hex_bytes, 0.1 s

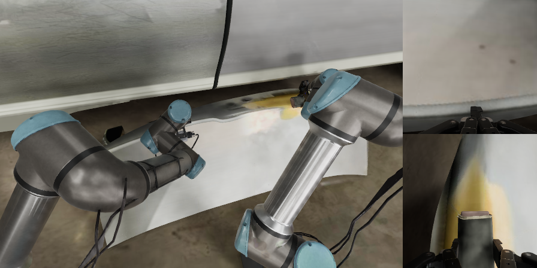R 558 1077 675, 9 96 28, 23 25 -94, 48. L -29 1074 521, -8 95 29, -96 0 -27, 0. Camera 1432, 7 91 41, 100 -8 0

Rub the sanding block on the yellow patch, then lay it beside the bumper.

7D37FF7F5800800800E90800800800800800800FFE
